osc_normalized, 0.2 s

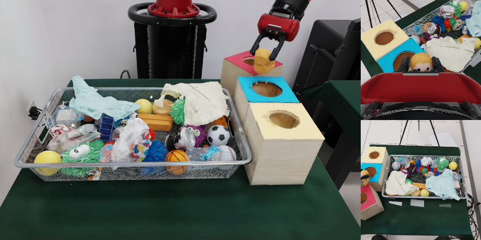R 511 205 225, 59 -51 -62, -67 -74 -2, 41. Camera 1177 -68 521, -79 8 -61, 7 100 4

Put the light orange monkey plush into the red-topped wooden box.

[-0.224, 0.006, 0.007, -0.117, -0.092, -0.053, -0.54]
